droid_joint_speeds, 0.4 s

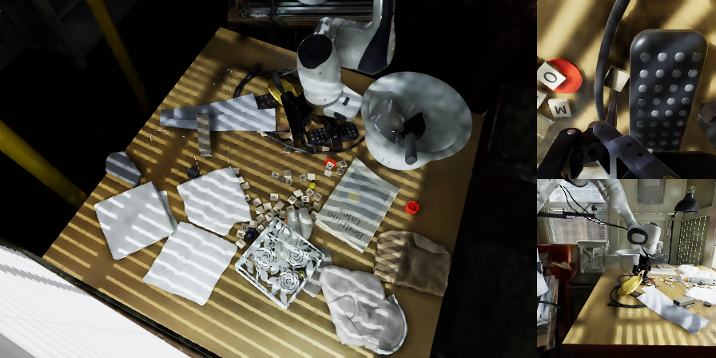R joints 6 38 -8 -110 32 139 -128, 590 21 19, -7 26 -96, -98 -20 2, 76. Camera 1143 -170 834, -45 1 -89, 1 100 0

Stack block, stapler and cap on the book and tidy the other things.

[0.00, 0.00, 0.00, -0.01, 0.01, 0.02, -0.01, 0.13]
